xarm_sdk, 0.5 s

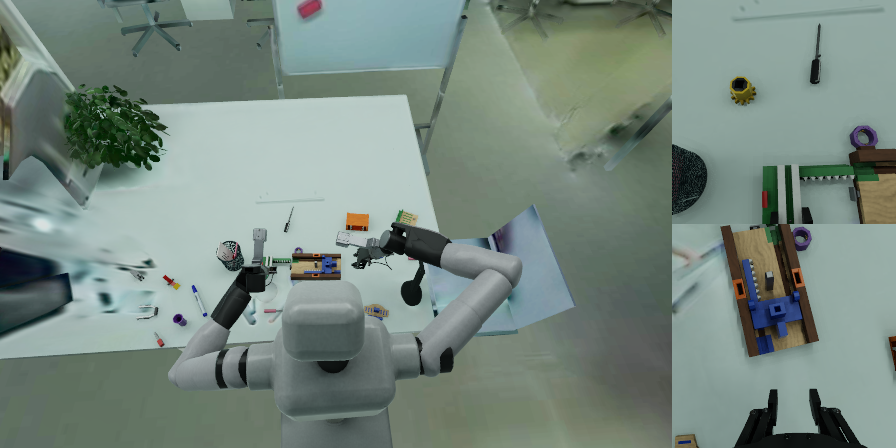R 417 -106 106, 21 39 -90, 95 -31 9, 31. L 430 225 49, 50 -3 -87, -7 -100 -1, 24. Camera -170 4 1345, 51 -3 -86, -6 -100 0
right.set_servo_cartesian([416.5, -105.8, 106.3, 174.1, -25.6, 74.5])
right.set_gripper_position(371)
left.set_servo_cartesian([429.7, 225.3, 49.5, -179.5, -30.0, -4.2])
left.set_gripper_position(288)

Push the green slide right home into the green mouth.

right.set_servo_cartesian([416.6, -105.7, 106.3, 174.0, -25.5, 74.5])
right.set_gripper_position(389)
left.set_servo_cartesian([428.7, 210.4, 49.4, -179.7, -30.0, -4.2])
left.set_gripper_position(0)
